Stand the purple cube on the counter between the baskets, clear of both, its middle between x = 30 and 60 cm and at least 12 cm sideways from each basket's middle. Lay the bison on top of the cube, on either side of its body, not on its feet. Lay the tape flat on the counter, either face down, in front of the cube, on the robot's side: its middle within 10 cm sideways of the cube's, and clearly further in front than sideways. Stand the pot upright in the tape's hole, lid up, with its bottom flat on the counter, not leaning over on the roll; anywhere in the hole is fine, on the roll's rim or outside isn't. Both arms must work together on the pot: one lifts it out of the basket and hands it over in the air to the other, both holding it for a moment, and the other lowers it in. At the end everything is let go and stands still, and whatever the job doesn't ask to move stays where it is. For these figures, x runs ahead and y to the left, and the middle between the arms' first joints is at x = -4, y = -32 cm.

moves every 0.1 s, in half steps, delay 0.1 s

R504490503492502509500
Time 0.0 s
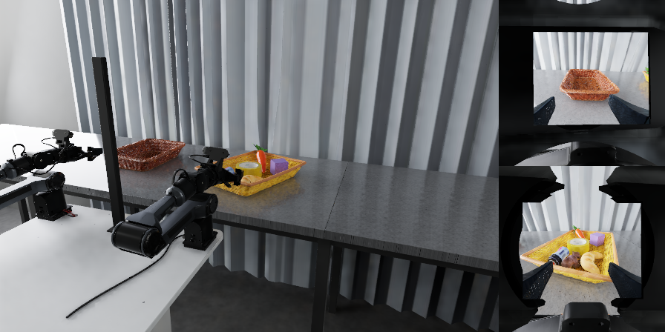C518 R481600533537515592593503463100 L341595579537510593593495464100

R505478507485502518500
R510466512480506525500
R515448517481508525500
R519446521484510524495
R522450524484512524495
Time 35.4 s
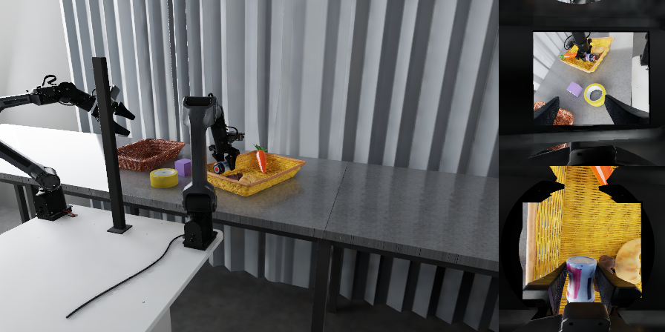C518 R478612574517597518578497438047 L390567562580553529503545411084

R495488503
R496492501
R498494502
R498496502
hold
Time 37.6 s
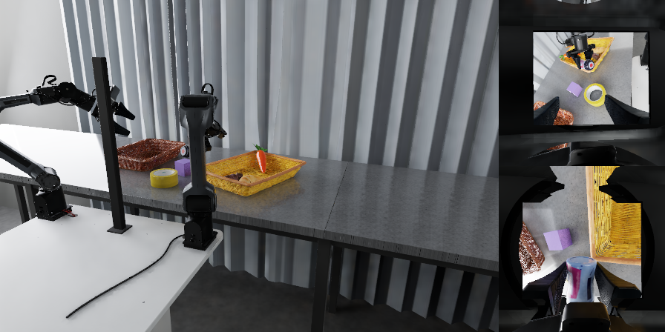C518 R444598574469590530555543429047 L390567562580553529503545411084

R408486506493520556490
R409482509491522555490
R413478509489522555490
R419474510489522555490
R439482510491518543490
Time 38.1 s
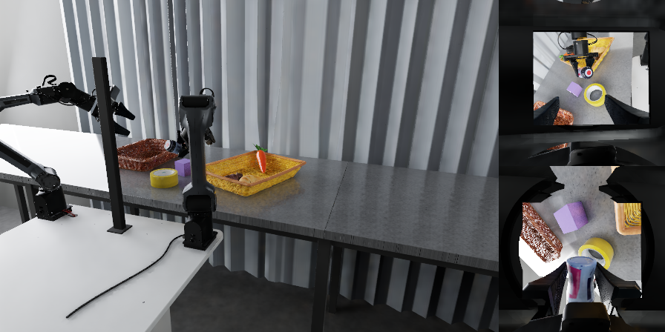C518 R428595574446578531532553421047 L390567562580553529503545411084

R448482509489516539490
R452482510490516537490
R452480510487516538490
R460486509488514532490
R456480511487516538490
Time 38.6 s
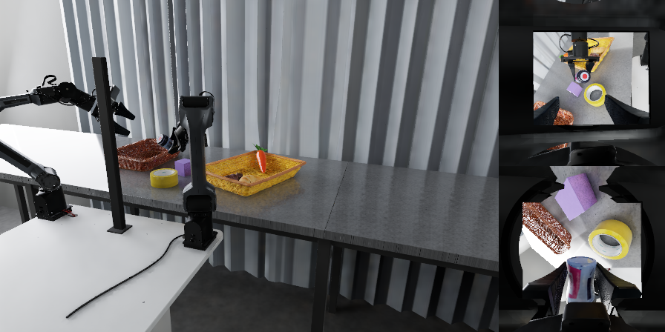C518 R420592575435568533515555418047 L390567562580553529503545411084

R449474512484520546490
R458478511485518540490
R470484509487512528490
R481492507491508519490
R485496506493506515490
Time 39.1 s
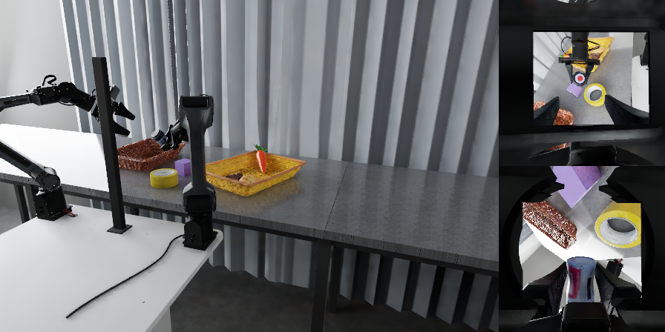C518 R414589576428560536501552415047 L390567562580553529503545411084

R485496506493504515490
R485494506493504515490
R487496504494504513490
R491496503497502508490
R496498501
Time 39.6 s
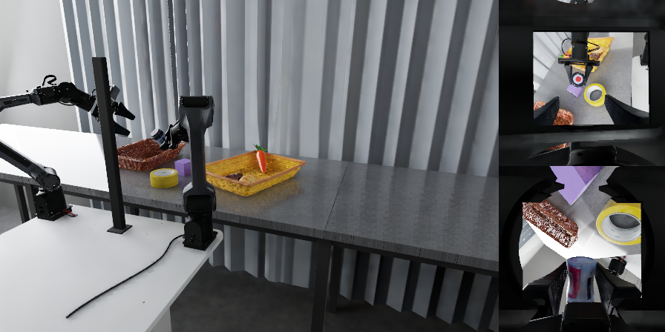C518 R413588576426557536497550414047 L390567562580553529503545411084

hold
hold
hold
hold
L526510515500498498500
L550518527
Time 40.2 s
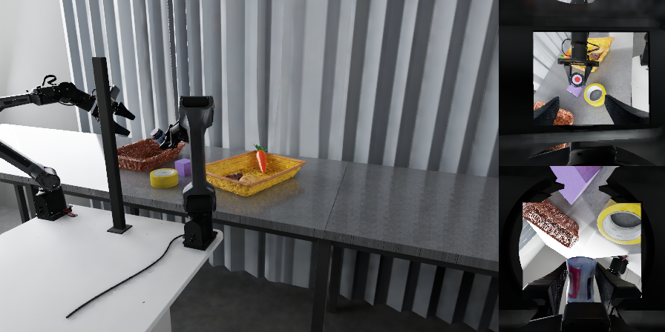C518 R413588577426556537495550414047 L390567562580553529503545411084

L547520524
L552526529498498498500
L554526530
L554524528
L549522523
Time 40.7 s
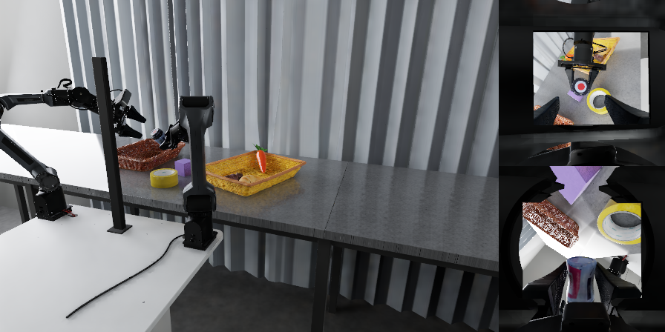C518 R413588577426556537495550414047 L400571567580552530504545411084

L540516517
L534512512
L529506511
L523500508
L519498507
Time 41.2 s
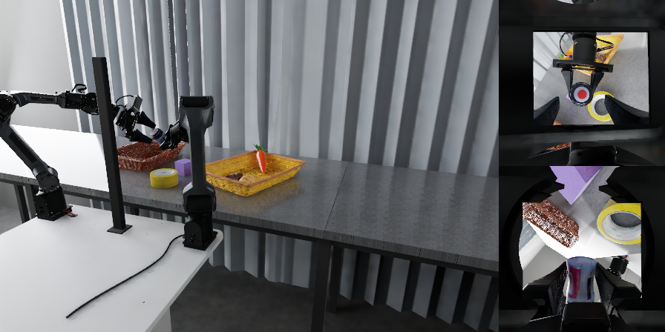C518 R413588577426556536495550414047 L407577570580553529504544410084

L519496505
L519494505
L519492505503500494500
L515490505503500494500
L511486504
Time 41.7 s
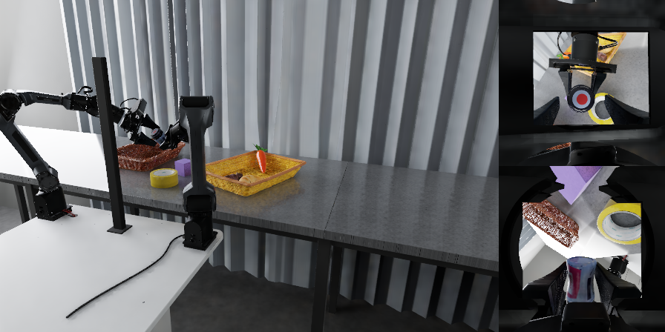C518 R413588577426556536495550414047 L410579572580553529504544410084

L506486501
L504486499
L502484498
L502484500503500496460
L502486500503500496460
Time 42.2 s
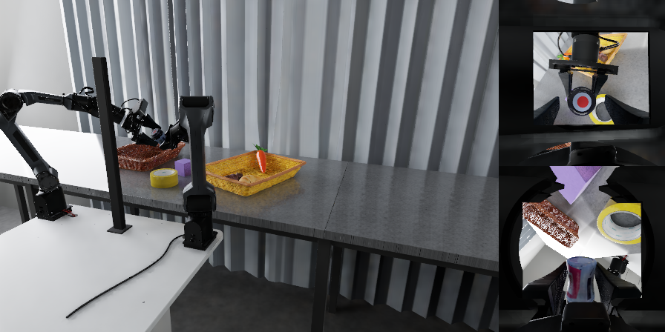C518 R413588577426556536495550413047 L411579572580552530505544410077

L500488500502500498460
L500492500500500498470
L500494500500500498473
L500494500502500498474
L500494500500500498474
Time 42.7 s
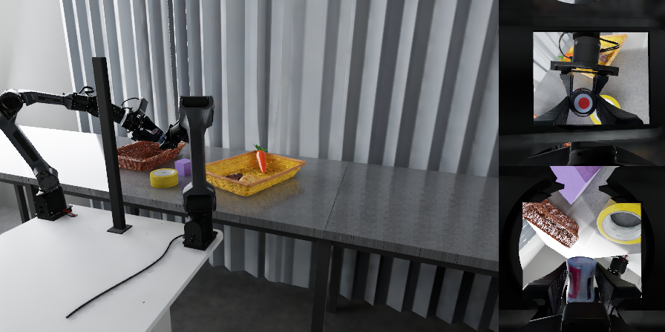C518 R413588577426556536496550414047 L411579572580552530505544410047

L500494500
L500494500
L500494500
L500496500
L500496500
L500496500
L500496498
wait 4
R500500500500500500522
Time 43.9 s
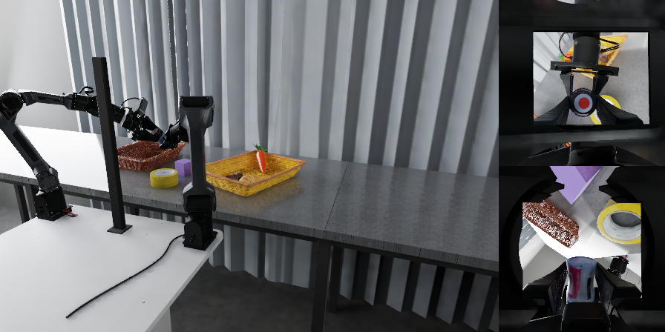C518 R413588577426556536495550414047 L411578572580551530505544411047

R500500500500500500522
R500502500500500500518
L497508504
L497514504
L497514504
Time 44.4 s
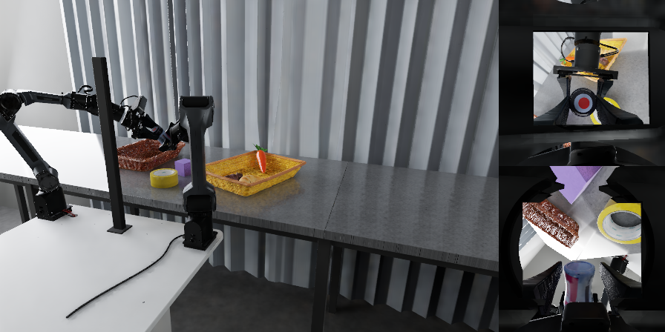C518 R413588577426556536496550414068 L412576571582549530505545411047

L497514504
R524486490 L497512504
R546470478 L498512502
R558462471 L500512500
R569472465502500486500 L509516495490502509490
R577484465506498475500 L519516493481506515490
R561492476506500477500 L519512493482506513490
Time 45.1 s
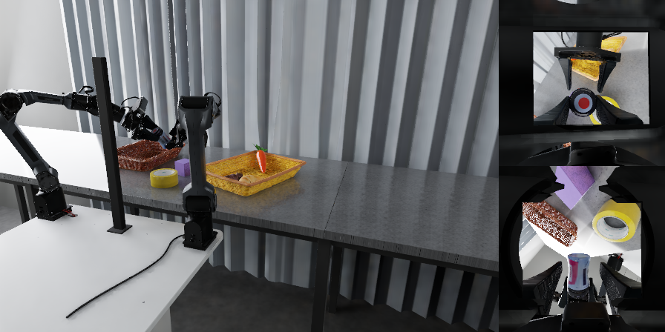C518 R422584572427558536498550413068 L412578571580552528504543410047

R558508482505500472500 L518508489479506515490
R557522485504500466500 L518508489477504518490
R567530487503500458495 L518512489474502522490
R575530488502500456495 L514514490471502526490
R583528490502502454500 L508516491471500527490
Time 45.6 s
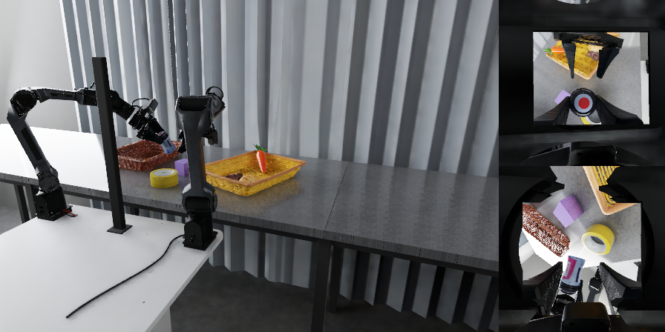C518 R433588568441572535511550414065 L417581570573566517497528404047

R587526491504502452500 L503516492471498527490
R590522493504504452500 L497518493473496530490
R594516494506504450500 L495518495475494530490
R598512495506504450495 L488522498474492534490
R602508495507504448495 L482526499474490536490
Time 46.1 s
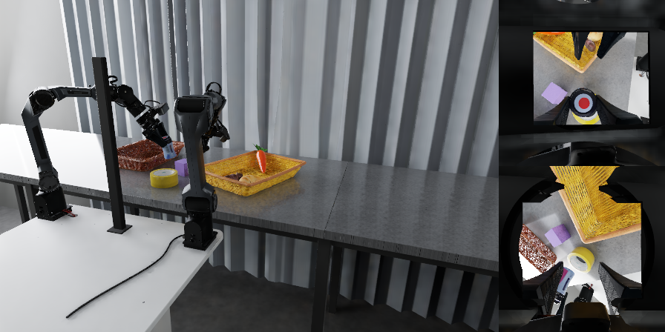C518 R448593564463587534527545415062 L419586570559581507497510401047

R606504496505506448500 L480544497478492533490
R610500497505506446500 L479562494481494529490
R612506495501504449500 L481544493488498520490
R606512496496504453500 L482520489492500513490
R594514498495502459500 L480504486494502509490
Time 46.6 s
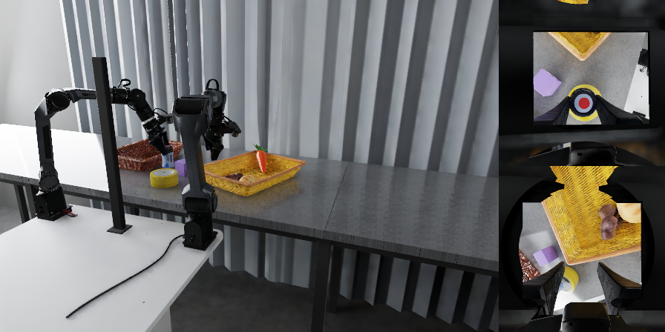C518 R464595561489594533539535415059 L418596572544590500503499400047

R579518499494500466500 L480498484495502507490
R569524502491500472500 L480496484495502505490
R560528502490500476500 L480496486497502506490
R555526501490500478500 L484496487
R551524501491500480500 L487494492
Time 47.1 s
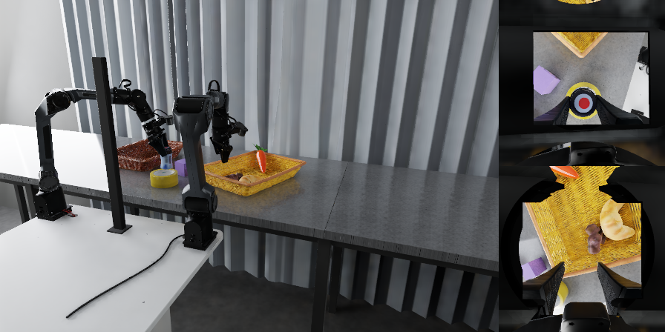C518 R473597559501596528542525413059 L417596571542591499503498400047

R549522500493500481500 L493496495
R547520500493498481500 L497498495
R547520500493498481500
R546520502493498481500
R542516503495500483500
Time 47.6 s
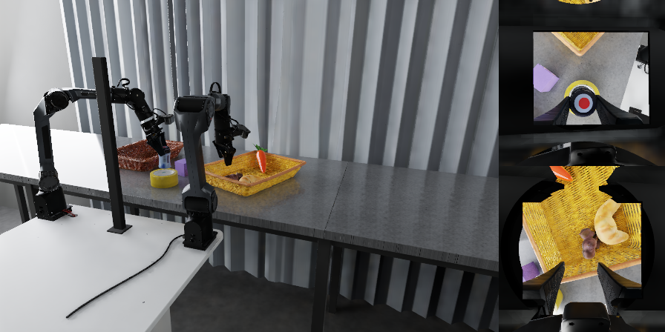C518 R476600559505597524544520412059 L416596570542591499502497400047

R538512504497500483500
R536508504498500486500
R534506504498500486500
R534506504498500486500
R532506503498498486500
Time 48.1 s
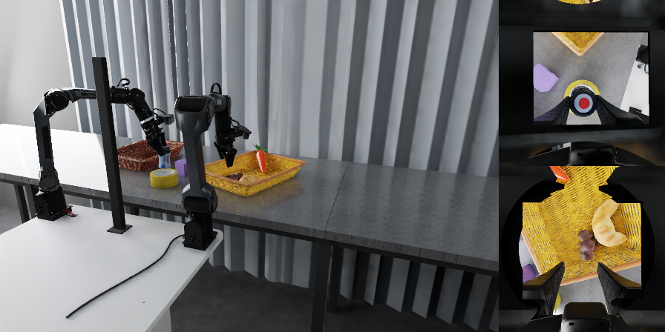C518 R478601558506597522544518412059 L416596570541591499502497400047

R528504505500500488500
R520502503501500492500
R512502502
R506500501
hold
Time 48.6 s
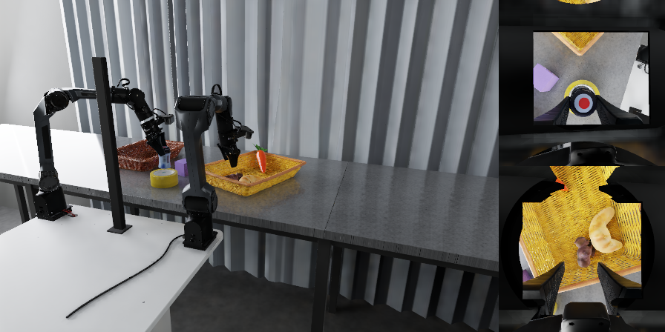C518 R481602559511597522545515412059 L416596570541591499502497400047

hold
hold
L500524500
L500546498
L502540498
L506536501
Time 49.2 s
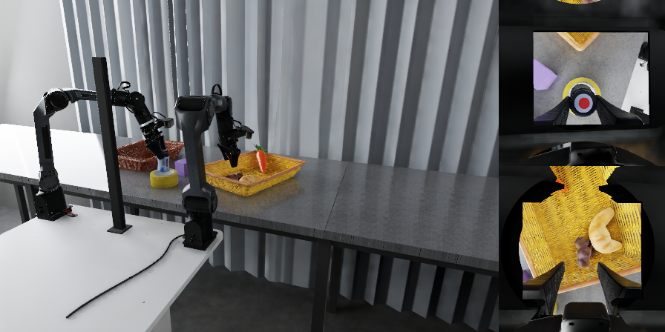C518 R481602559511597522545515412059 L415600570540592498503497400047

L510534500
L511534498
L511532498
L509524497
L509522497
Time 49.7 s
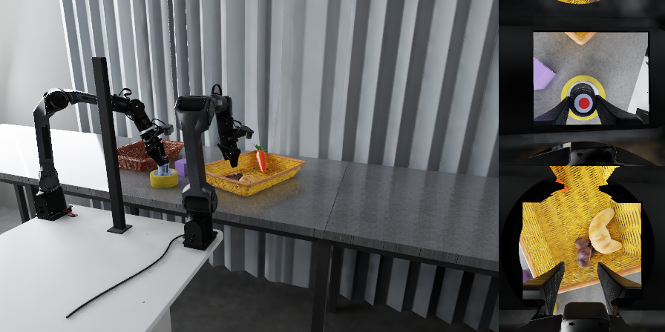C518 R481602559511597522545515412059 L414606570541591499503498400047

L509524497
L509526497
L509526497
L509526497
L509520497
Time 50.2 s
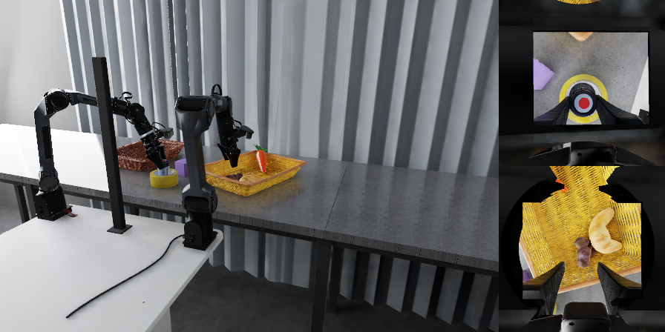C518 R481602559511597522545515412059 L414609570541591499503498400047

L509516497
L509510497
L509508497
L509508495
L509510497498502500526
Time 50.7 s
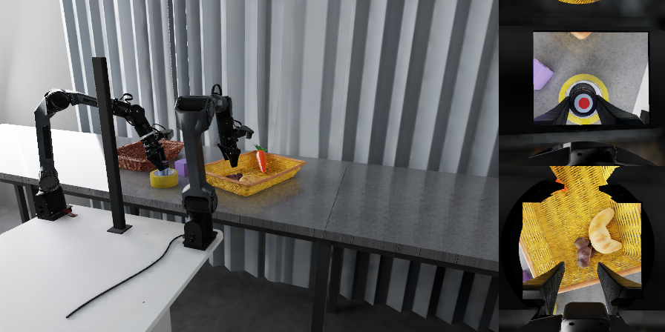C518 R481602559511597522545515412059 L415611570541591499503498400047

L507506497498502500526
L504502499498502500519
hold
hold
hold
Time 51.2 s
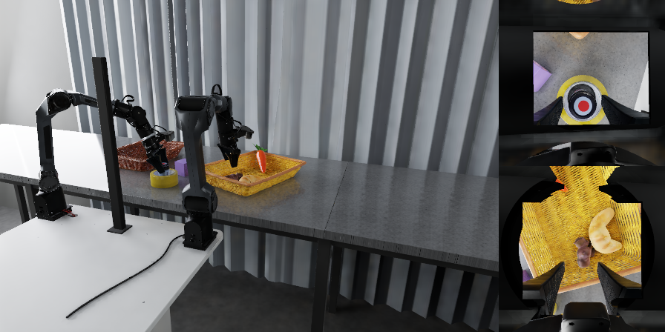C518 R481602559511597522545515412059 L415612570541591498502497400071

hold
hold
hold
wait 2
L494466499
L488432498
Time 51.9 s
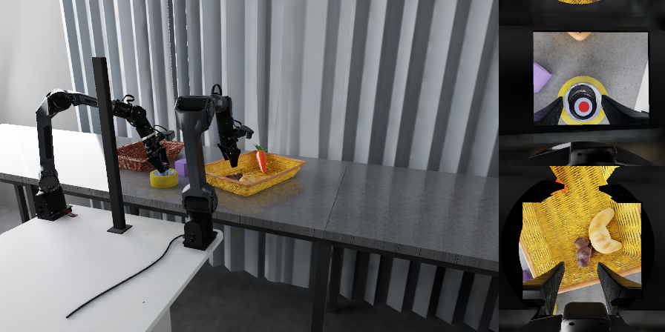C518 R481602559511597522545515412059 L416611570542591498502497400071

L478400498502498498500
L469380501
L454380519506492491500
L442386533508486489500
L431402557511476484500
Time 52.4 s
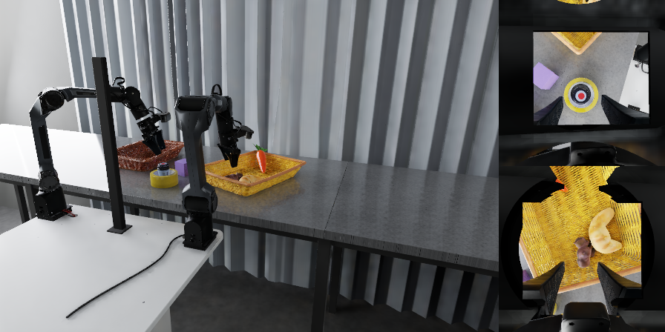C518 R481602559511597522545515412059 L412591571544590499502498400071

L429412571513470482500
L422422578516464480500
L417426579516462478500
L431444561513468484500
L450466544510476488500
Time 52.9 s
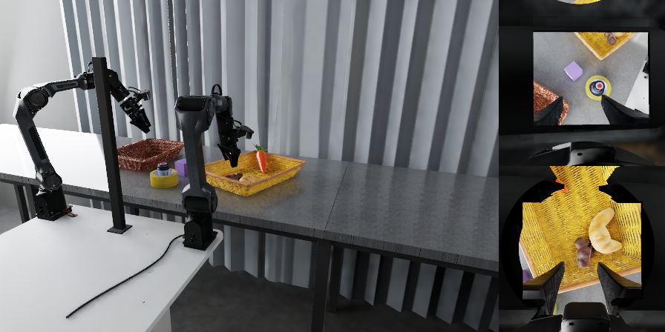C518 R481602559511597522545515412059 L397573584554582517523505403071

L469482529508484491500
L478488525505486493500
L484490524505488493500
L488490524505490493500
L490492523505490495500
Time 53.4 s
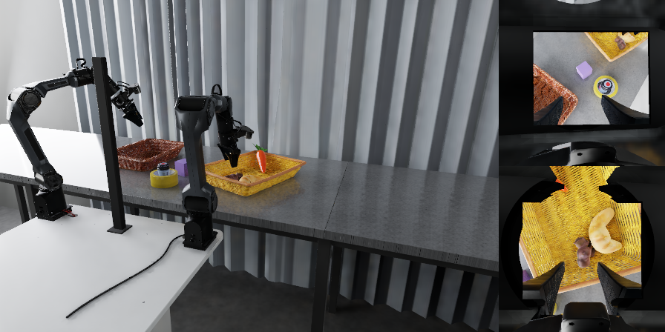C518 R481602559511597522545515412059 L390569588555580525532508406071

L492492521505490495500
L492492521505490493500
L492492521505490493500
L495494519505492495500
L501498516503494496500
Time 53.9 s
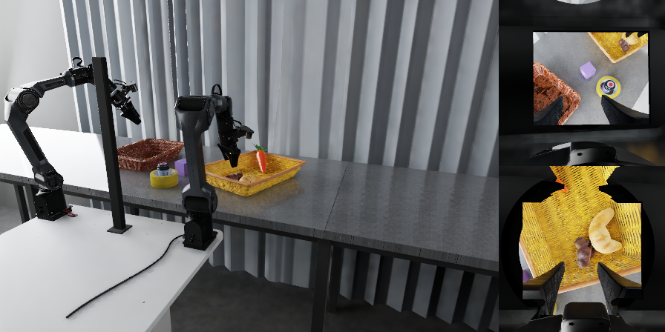C518 R481602559511597522545515412059 L387567590556578528535509407071

L504500515503496496500
L504500515503496496500
L504500515503496496500
L504500513503496496500
L504500511
L503502509
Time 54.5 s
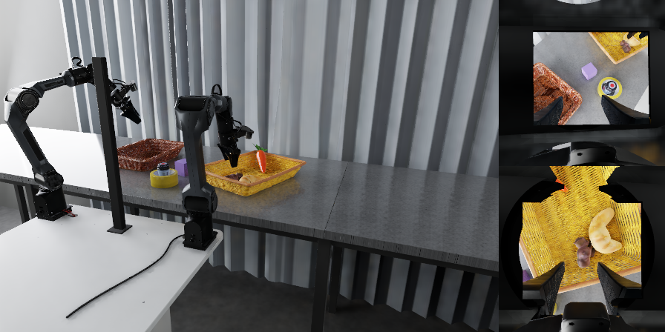C518 R481602559511597522545515412059 L387566591556577530537509407071

L501504504
L502504502
hold
hold
hold
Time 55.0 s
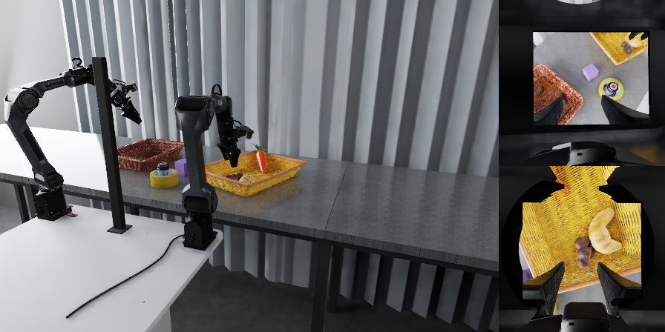C518 R481602559511597522545515412059 L387567592556577531538510408071

R502530500488494498500
R506560501474490496500
R506564501472490495500
R504574499476492498500
R502576498480494499500
R501558496486496500500
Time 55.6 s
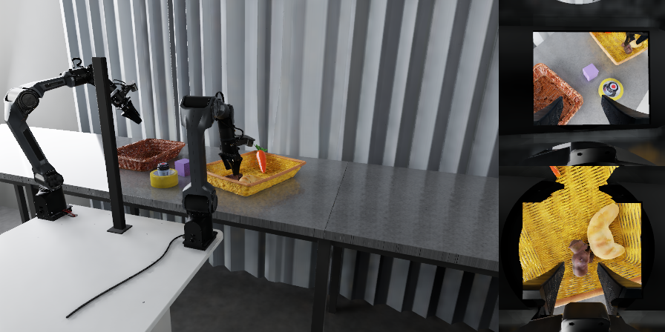C518 R483613560511599510548503412059 L387567592556577531538509408071

R499548494490498498500
R499542494
R499530492
R497518491
R498506489
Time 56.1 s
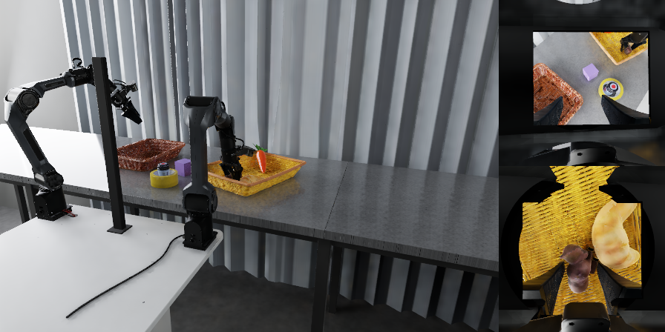C518 R483622560511599506550500413059 L387567592556577531538509408071

R498504489
R498502489
R498502489
R498502489496500499460
R499500492498500502460
R499500494498500502465
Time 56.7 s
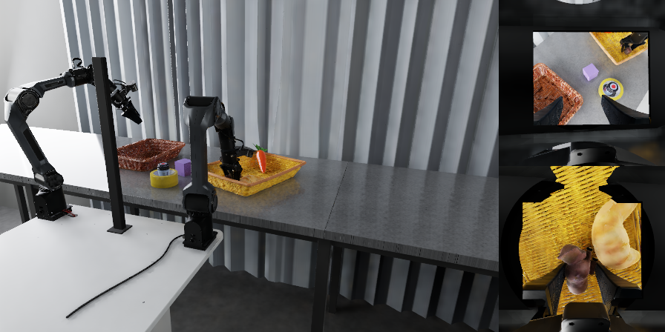C518 R483622560512599506550499413051 L387567592556577531538509408071

R499500496498500500465
R499500496500500500465
R499460496502500500490
R500420498506500499490
R500426502508500499490
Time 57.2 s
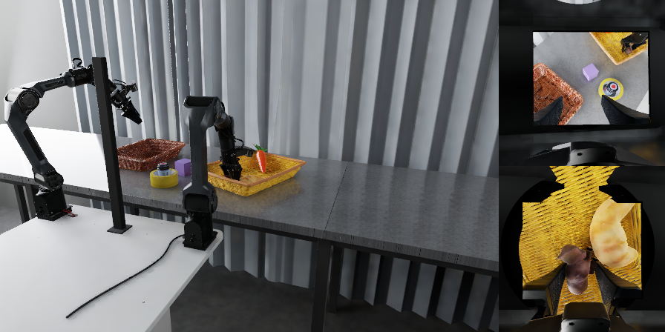C518 R483620559512599505549498413051 L387567592556577531538509408071

R499450506508498499490
R499478506
R499488508
R498488510
R498488510
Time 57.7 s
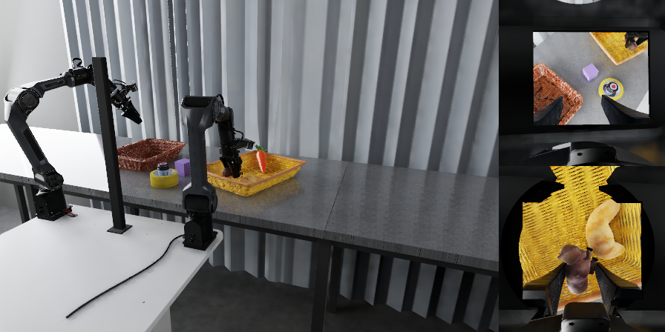C518 R483614558513599506549499413051 L387567592556577531538509408071

R499490508
R499492506
R499496504
hold
hold
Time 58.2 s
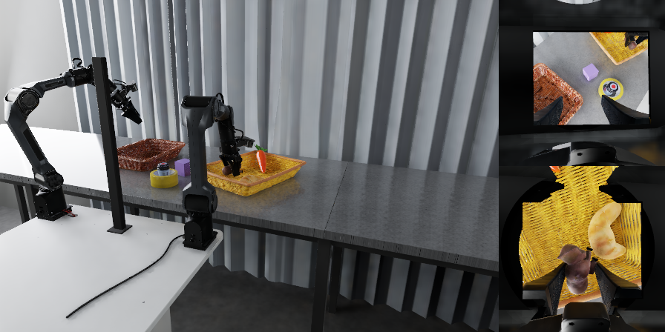C518 R483612559512599508550501413051 L387567592556577531538509408071

hold
R481466519513492496490
R461434538523482494490
R448428554525474494490
R445440558521470495490
R454460553515472494490
R452474557511470496490
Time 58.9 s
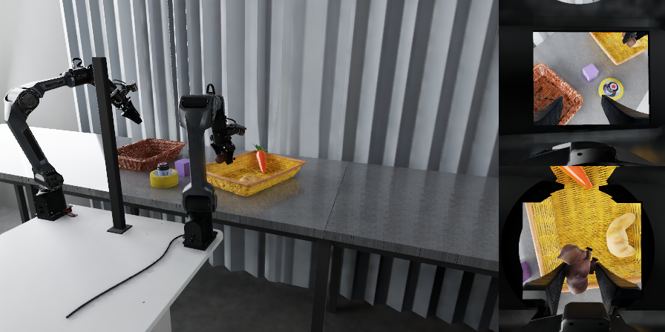C518 R475601567513597522562510422051 L387567592556577531538509408071

R449484562507468495490
R453492559505470497490
R447496558505468497490
R441496559505466497490
R444496553505470497490
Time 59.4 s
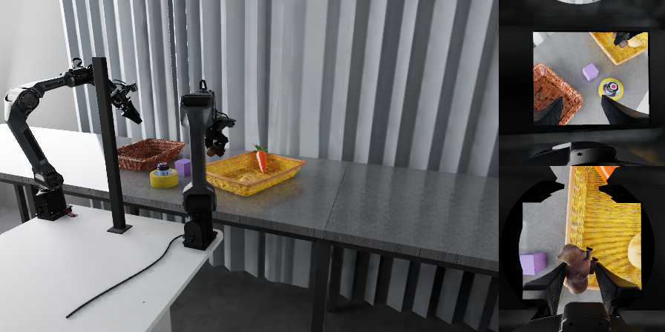C518 R465598578509595529577511438051 L387567592556577531538509408071

R438498554505468497490
R432498553507468497490
R437498550506470499490
R431498547506468499490
R425498548508468499490
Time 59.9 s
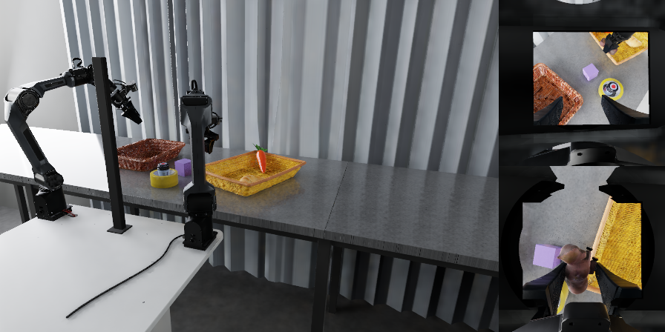C518 R452598587504595531590510457051 L387567592556577531538509408071

R428496542509470497490
R425502544509470497490
R430506543506472499490
R438508542506476499490
R454504531506482501490
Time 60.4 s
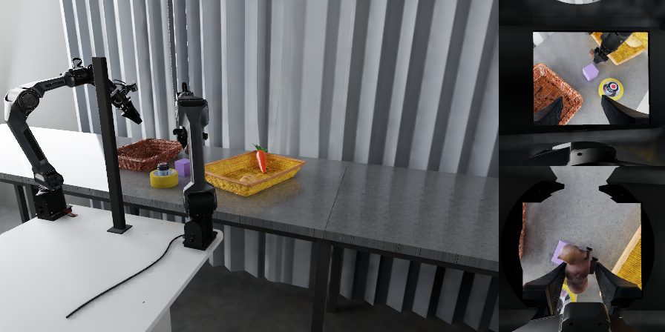C518 R438600595499595532597509476051 L387567592556577531538509408071

R470510521504490501490
R481512517504494503490
R487514518504496503490
R487510518506498503490
R489506516506498503490
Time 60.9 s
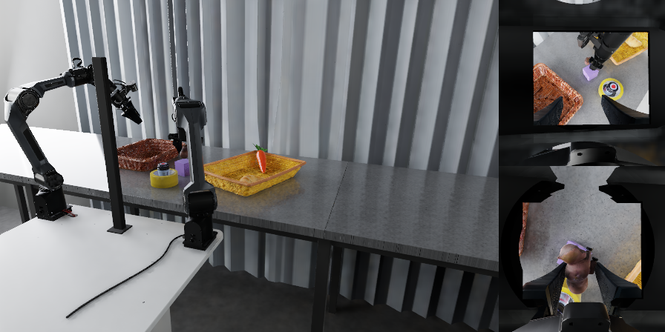C518 R433606597498596528598507483051 L387567592556577531538509408071

R491504515508498503490
R492504513508500503490
R492504511508500503490
R494508509506500501490
R494504509
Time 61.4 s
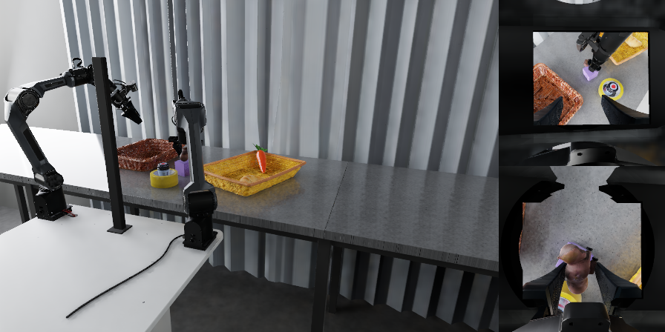C518 R433609598498596528598507483051 L387567592556577531538509408071

R494498509506500503490
R496492510506500503490
R497490508508500503490
R497490508508500503490
R495488507508500503490
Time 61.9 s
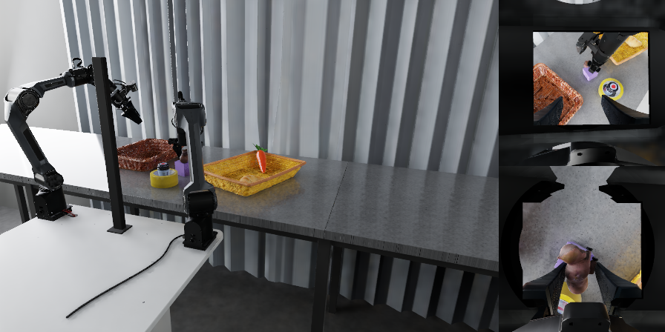C518 R432611598499596527598506483051 L387567592556577531538509408071

R495488507506500503490
R497490504
R498490502
R500490502
R500494502
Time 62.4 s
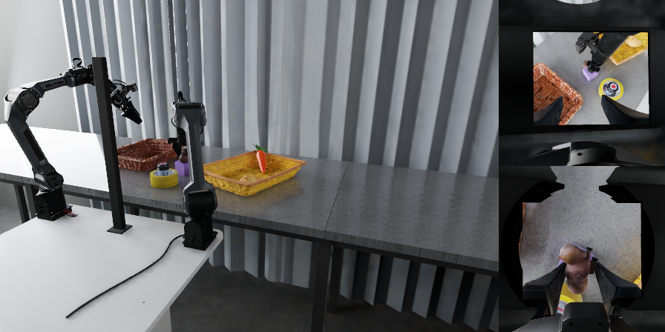C518 R432610599498596529598507484051 L387567592556577531538509408071

hold
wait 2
R500510500
R500520500
R500520500
R500514498
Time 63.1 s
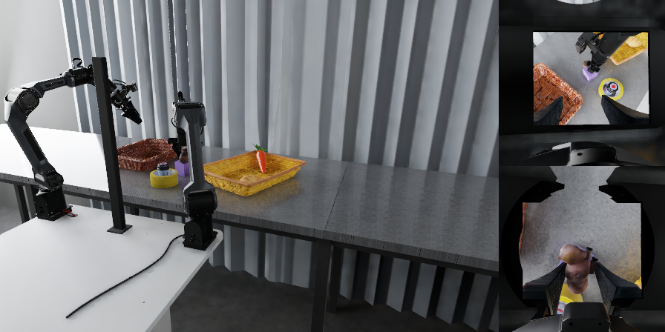C518 R432611599497595530598508484051 L387567592556577531538509408071

R500506498500502498524
R500506498500502498524
R502504498500502500519
R504504499
R504502499
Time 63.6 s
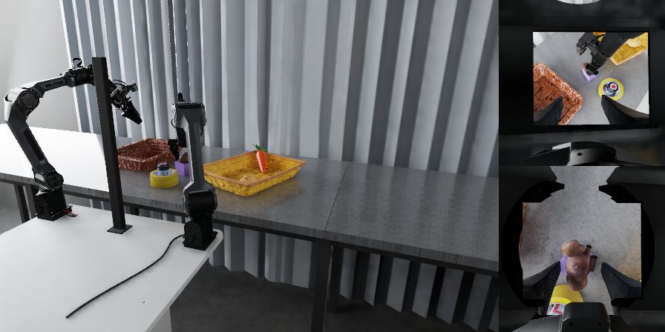C518 R431612599497595530598508484073 L387567592556577531538509408071

hold
hold
R504462489504500501500
R506422477510500502500
R523400461512500502500
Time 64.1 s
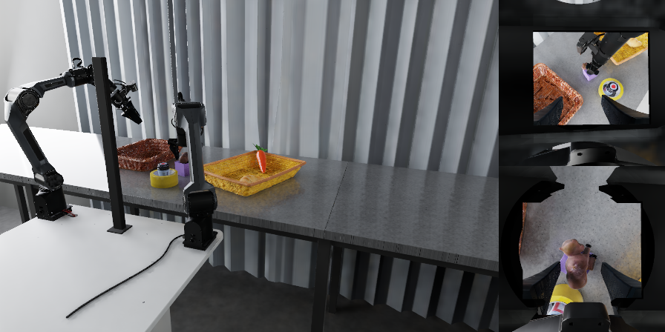C518 R432609598497595531598509484073 L387567592556577531538509408071

R539398452514500502500
R554412444514500502500
R567426442512500502500
R549458462506498501500
R523486482
